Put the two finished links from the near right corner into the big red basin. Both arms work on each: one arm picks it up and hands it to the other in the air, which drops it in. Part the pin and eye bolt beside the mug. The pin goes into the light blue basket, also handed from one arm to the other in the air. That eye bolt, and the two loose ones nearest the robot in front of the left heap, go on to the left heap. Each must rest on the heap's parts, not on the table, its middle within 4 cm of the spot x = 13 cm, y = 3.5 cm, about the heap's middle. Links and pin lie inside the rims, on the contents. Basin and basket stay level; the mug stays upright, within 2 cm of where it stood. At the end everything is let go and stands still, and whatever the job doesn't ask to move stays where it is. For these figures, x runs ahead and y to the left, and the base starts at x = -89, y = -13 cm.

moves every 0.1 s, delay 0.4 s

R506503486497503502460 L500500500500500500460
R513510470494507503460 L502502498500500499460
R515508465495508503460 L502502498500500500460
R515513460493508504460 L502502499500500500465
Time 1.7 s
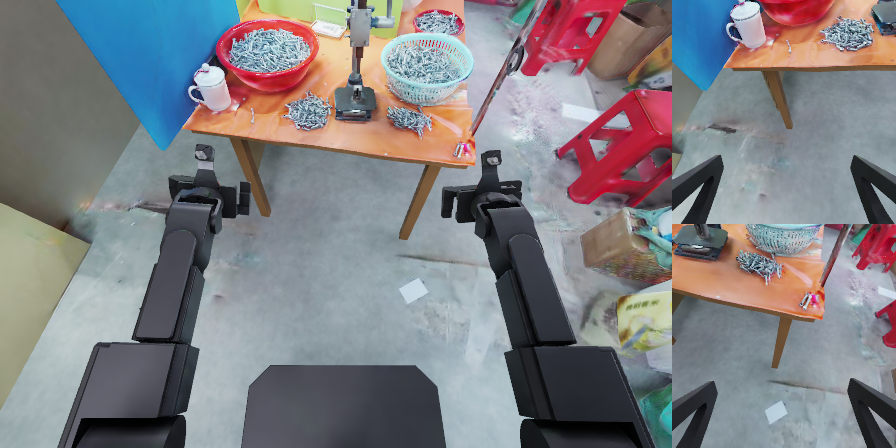C560 R573630351506554584599486502099e582605234 L439628351488553584598518503099e434605233

R512510462493508505464 L501501499499500500481
R512507465495508505480 L501502498499500500494
R512508464495508505500 L501501499
R513510461493509504500
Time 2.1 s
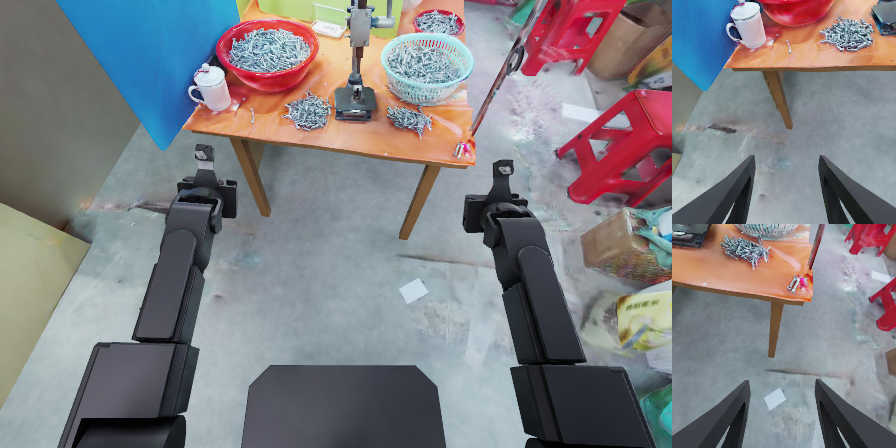C560 R578632343511560579599488495041e582605228 L439627351488553584598518503042e434605233

R512510463493508504500
R511509464494508505500
R514508463494509505500
R513509463494508504500
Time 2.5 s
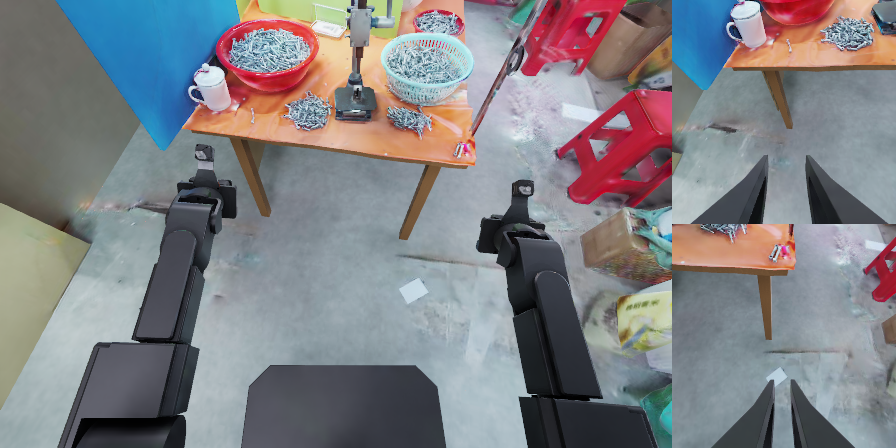C560 R584635331516567573599493485012e581605218 L439628351488553584598518503028e434605233

R513509462494508504500
R513509462494509504500
R512508464494508504500
R506507475496505503500
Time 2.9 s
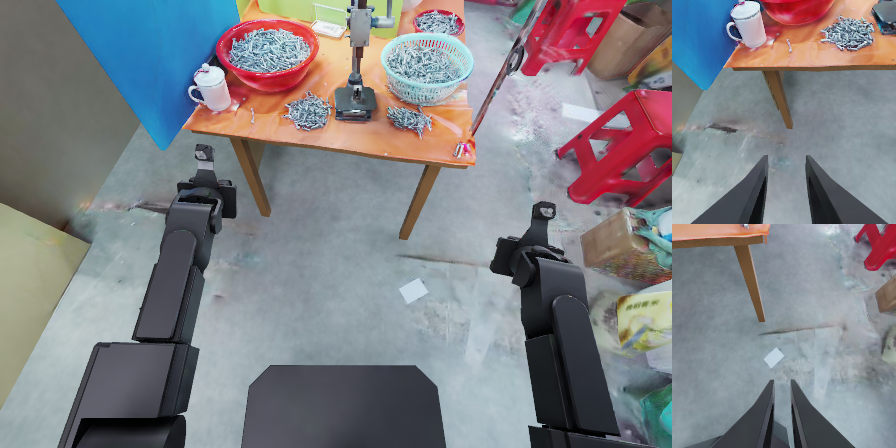C560 R589637320519573566597496476012e580604210 L439628351488553584598518503028e434605233

R506505480497504502500
R505505479496505502500
R506506477496505502500
R504506480497504502500
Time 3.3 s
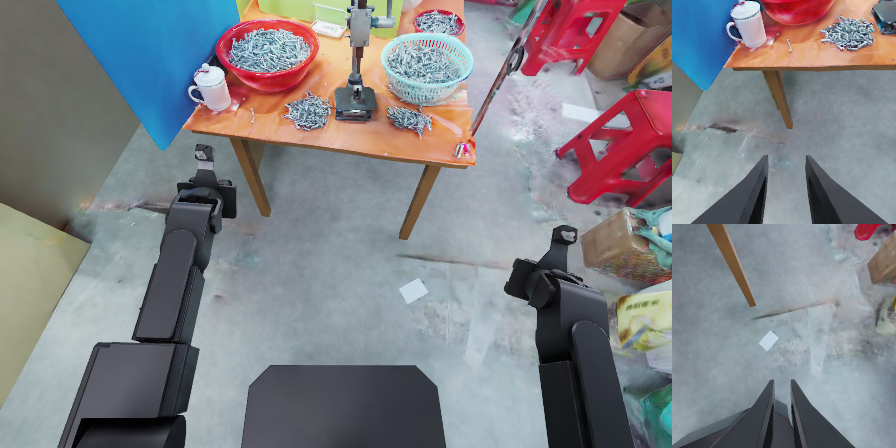C560 R595640307522579557594499466012e578603202 L438628351488553584598518503028e434605233

R504505483497503502500
R503505485498503502500
R503504486498502501500
R503505485497503502500
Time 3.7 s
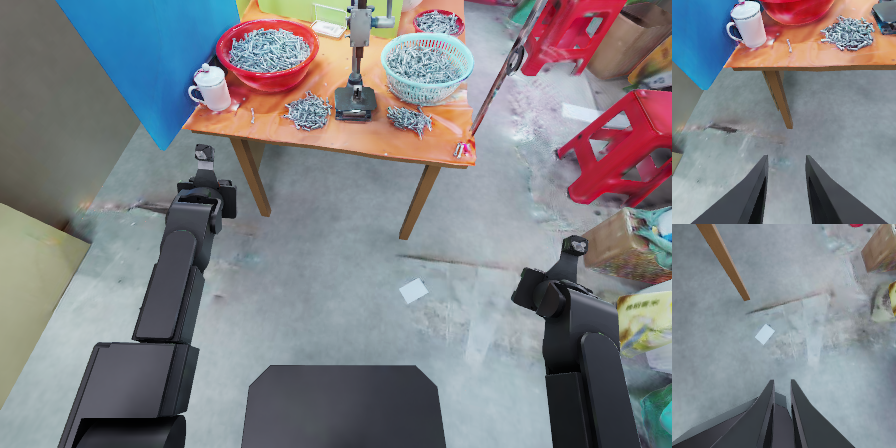C560 R597641301523582553592499461012e578602198 L439628351488553584598518503028e434605233

R502504486498503502500
R502504487498502501500
R500504489
R500503491
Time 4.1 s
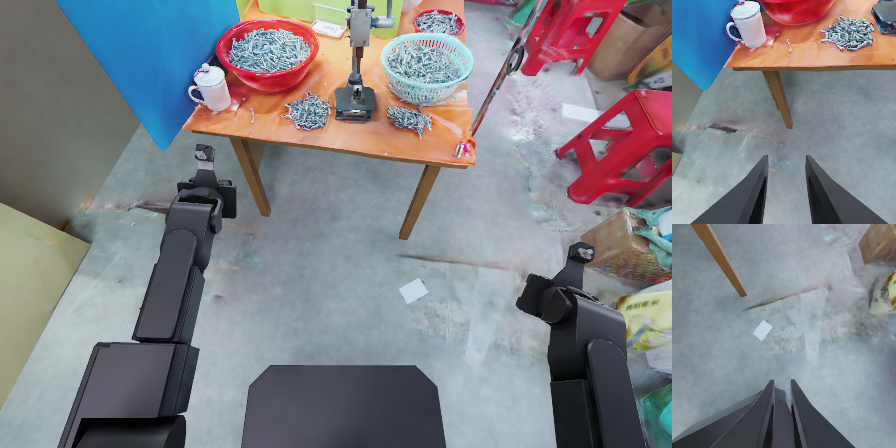C560 R599642298523583551591500459012e578601197 L439628351488553584598518503028e434605233

R500503493
R500503493
R500503492
R500503492
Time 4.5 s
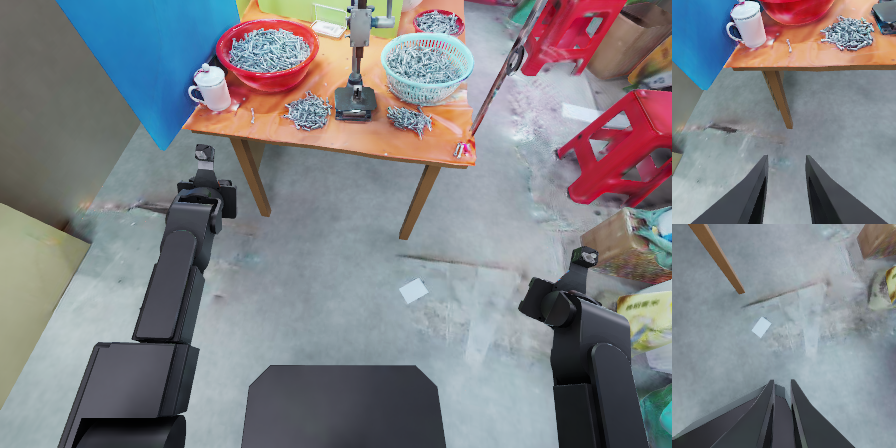C560 R599643297523584550591500458012e577601195 L439628351488553584598518503028e434605233

R499502494
R499501498
hold
hold
B505501500
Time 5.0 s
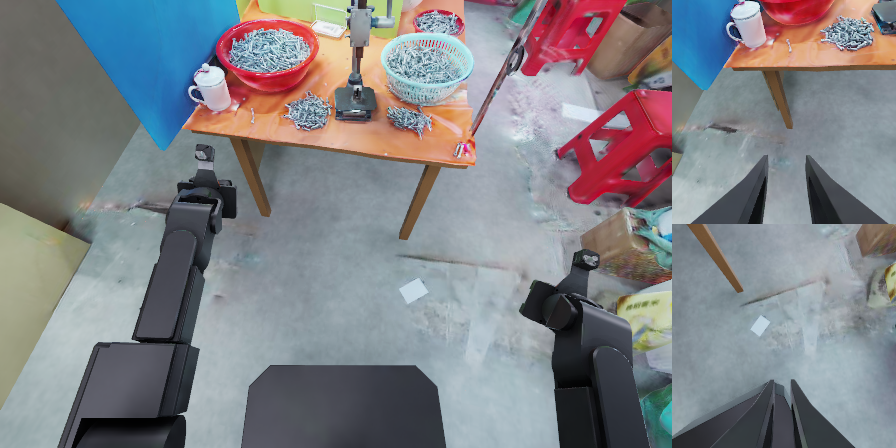C560 R600643295523584549590500457012e577601195 L439628351488553584598518503028e434605233

B510501500
B515501501
B518502500
B520502500
B520503500
B521503500
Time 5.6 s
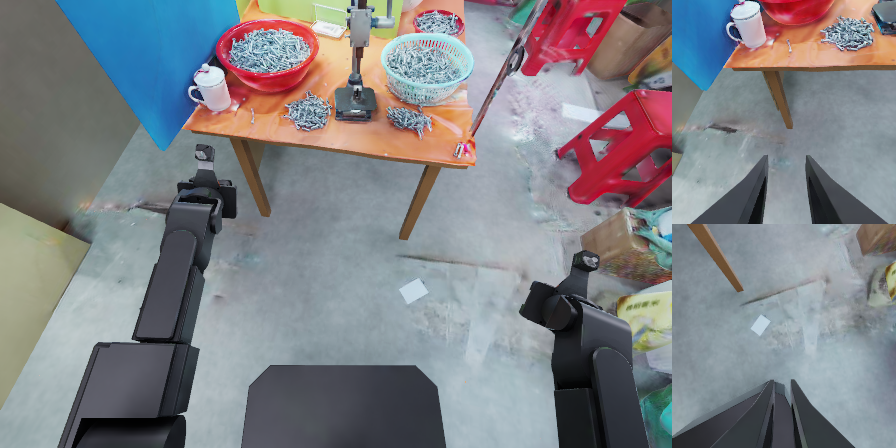C560 R599643295523584549590500457012e577601195 L439628351488553584598518503028e434605234

B521503500
B521503500
B521503500
B521503500
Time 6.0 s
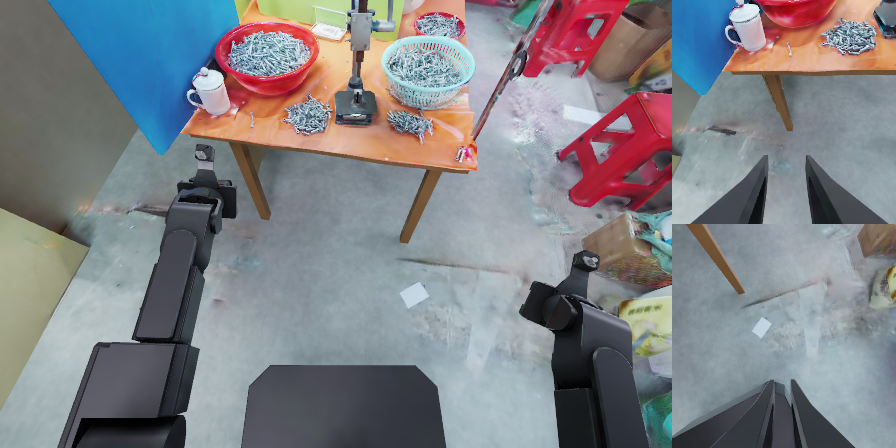C560 R603646292524584548590500456012e580603192 L443630350489553584598518501028e437607233

B521503500
B521503500
B521503500
B521503500
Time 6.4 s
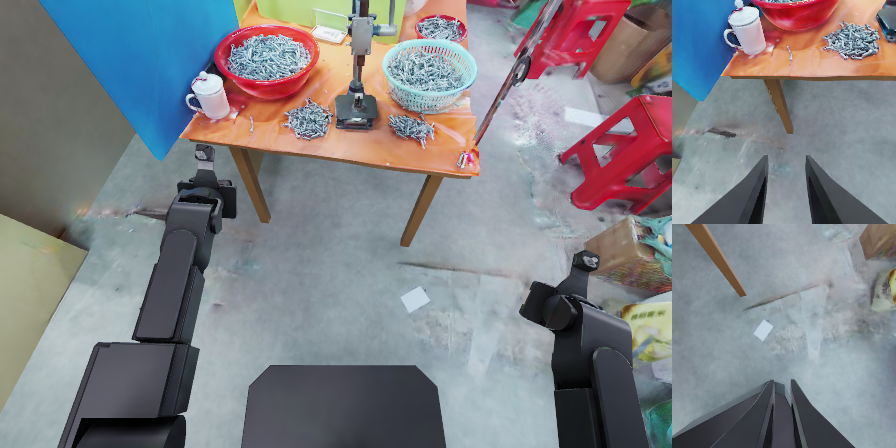C560 R599650292524584548590500456012e574607191 L439634350489553584598518501028e432611233

B520503500
B520503500
B520503500
B521503500
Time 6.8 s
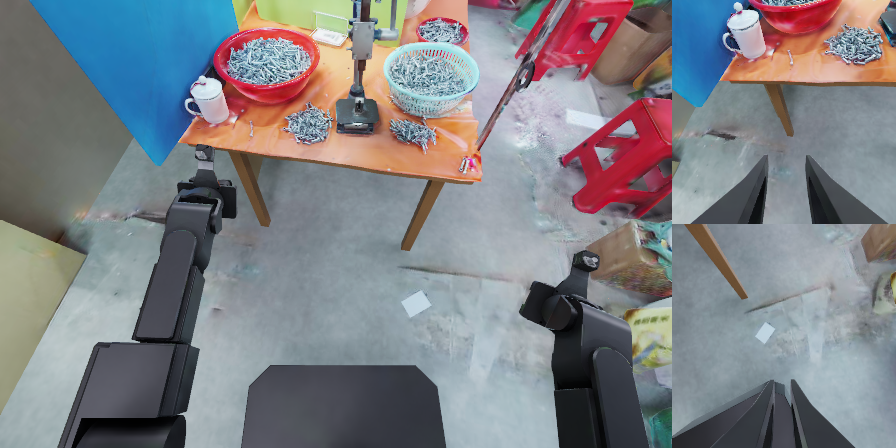C561 R599643290523584548590500457012e575601190 L438628347489553584598518502028e433605230

B521503500
B521503500
B521503500
B521503500
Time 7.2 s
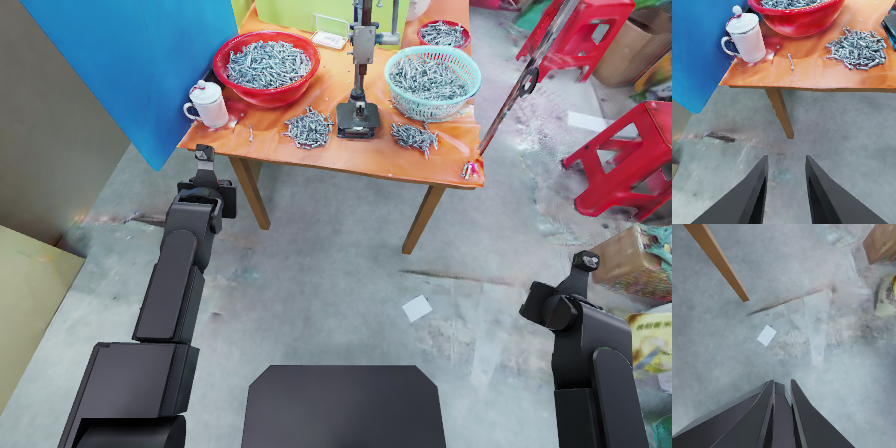C560 R600645291524584548590500456012e576602191 L441629350490553584598518501028e434606233

B521503500
B521503500
B521503500
B520503500
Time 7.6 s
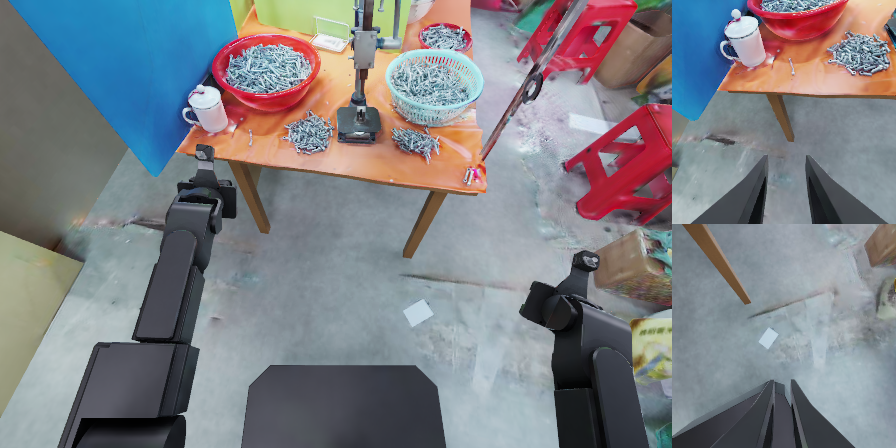C560 R597645291524584548590500456012e573602191 L437629350489553584598518501028e431606232

B520503500
B520503500
B521503500
B521503500
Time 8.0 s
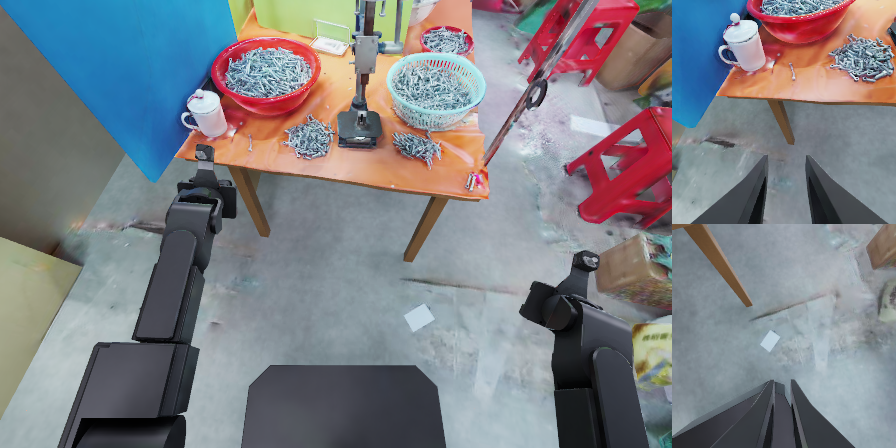C560 R598645294523584548590500457012e575602193 L437629351489553584598518502028e432606233

B521503500
B521503500
B521503500
B521503500
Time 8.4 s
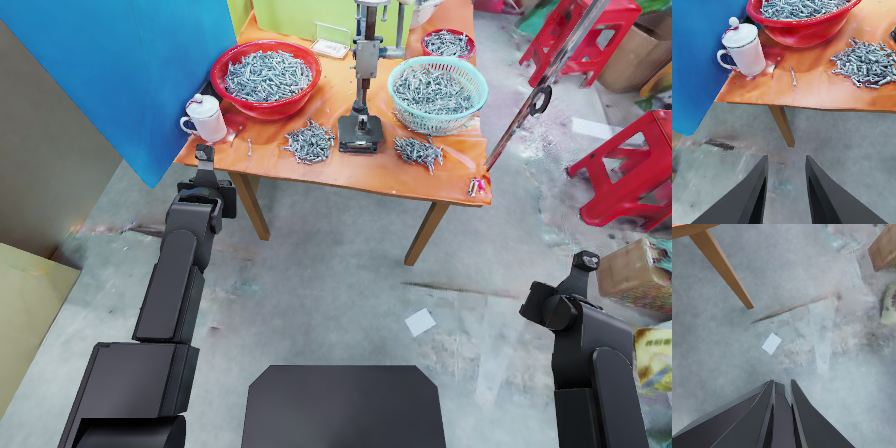C560 R597646291523584548590500456012e573603191 L436630348489553584598518502028e431607231

B521503500
B521503500
B520503500
B520503500
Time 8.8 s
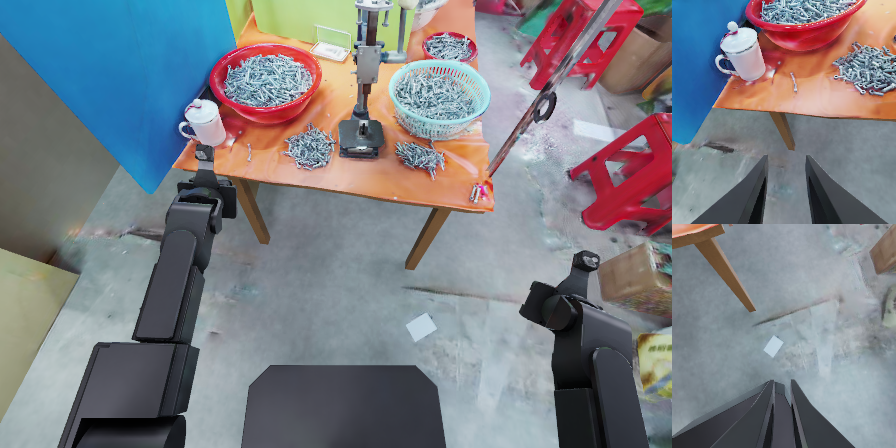C561 R599646291524584548589500455012e574603191 L440630351490553584598518500028e432607233

B520502500
B521502500
B521503500
B521503500
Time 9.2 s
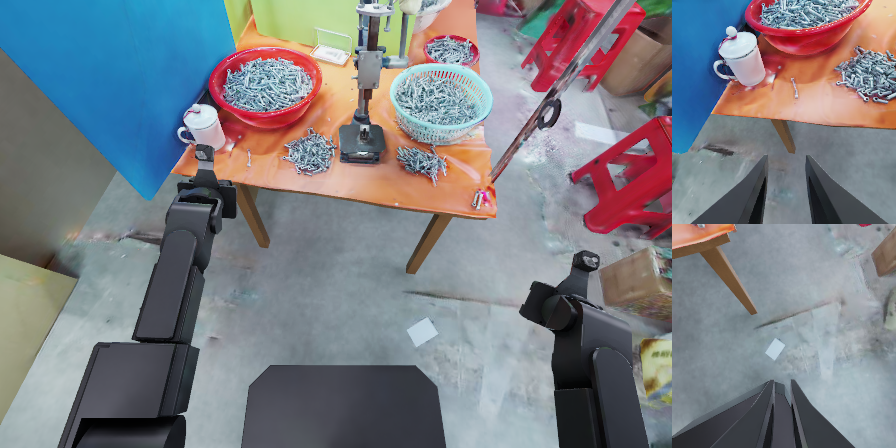C560 R596645291524584548590500456012e572602191 L436629349490553584598518501028e429606232

B521503500
B521503500
B521503500
B521503500
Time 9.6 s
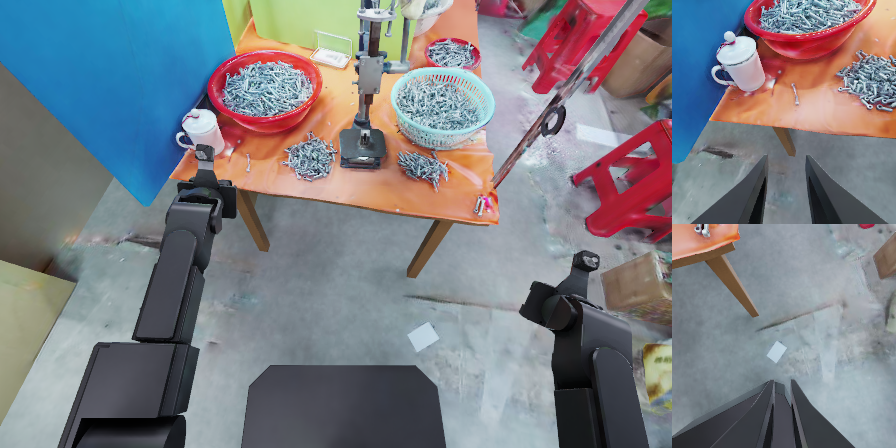C559 R597647295524584548590500456012e573604194 L437631353489553584598518501028e431608236

B521503500
B520503500
B520503500
B520503500
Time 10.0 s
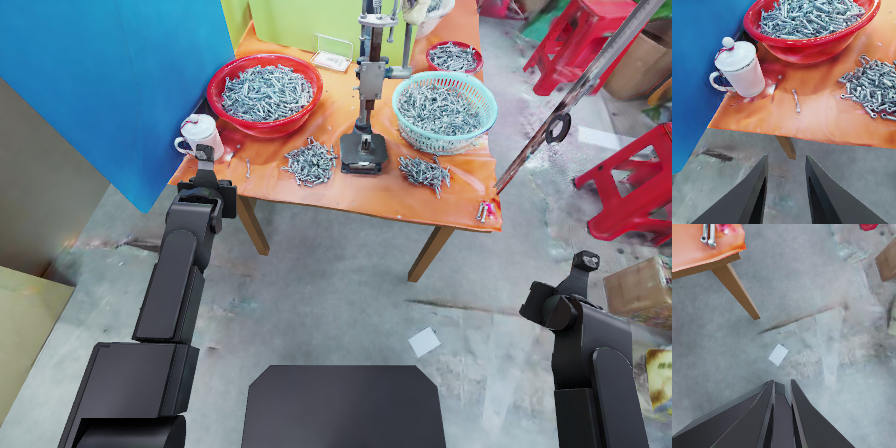C560 R599646295524584548590500456012e576604195 L439631353489553584598518502028e433608235

B521503500
B521503500
B521503500
B521503500
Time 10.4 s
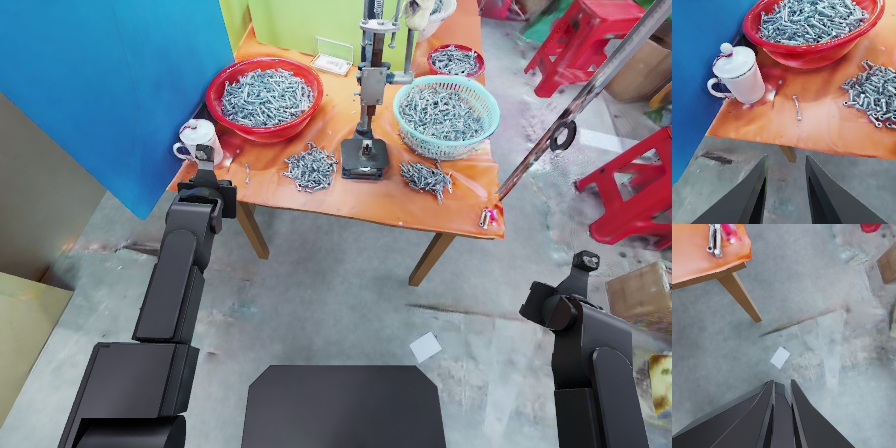C560 R600646292524584548590500456012e576603191 L439630349489553584598518502028e434607232

B521503500
B521503500
B521503500
B521503500
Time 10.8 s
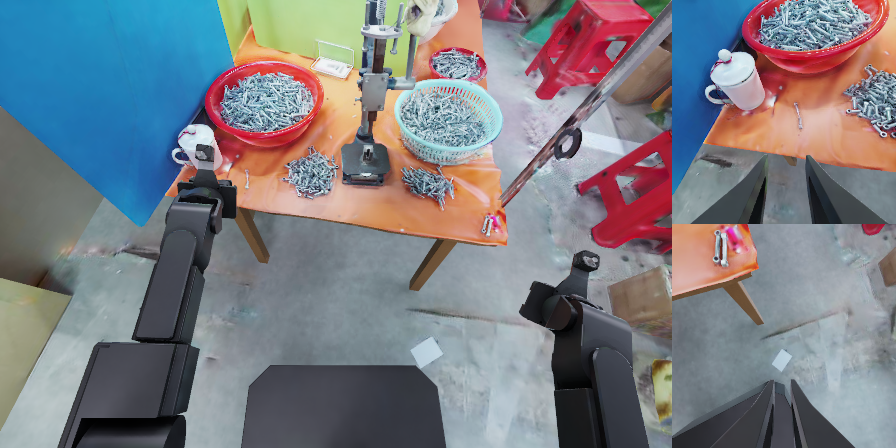C561 R598643290524584548590500456012e573601190 L438628349490553584598518501028e431605231

B520503500
B520503500
B520503500
B521503500
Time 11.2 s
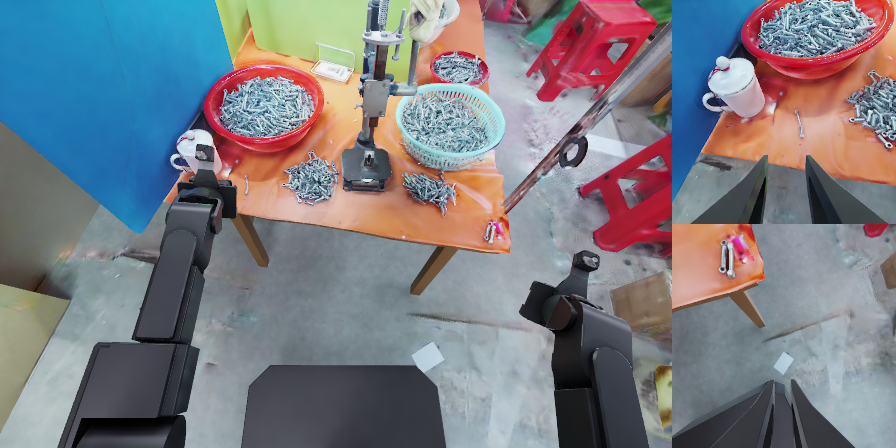C560 R600646289524584548589500455012e575604189 L440631349490553584598518500028e433608231

B521503500
B521503500
B521503500
B521503500
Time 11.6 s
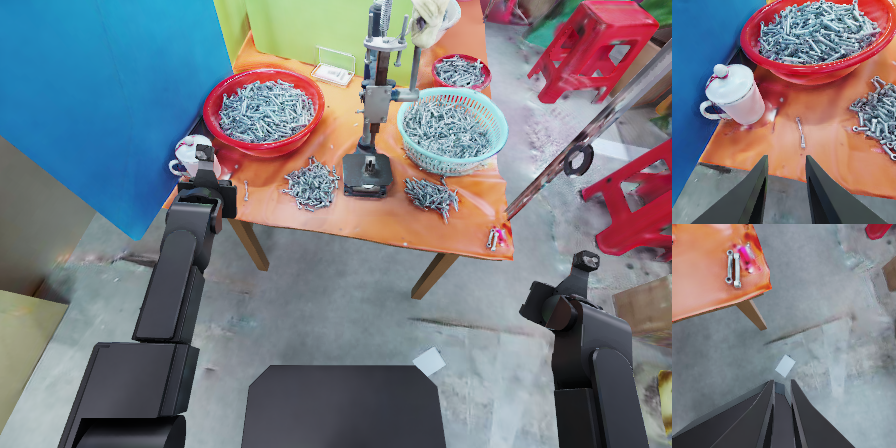C560 R597644292524584548589500455012e572602192 L437629352490553584598518501028e430606234

B521503500
B521503500
B521503500
B520503500
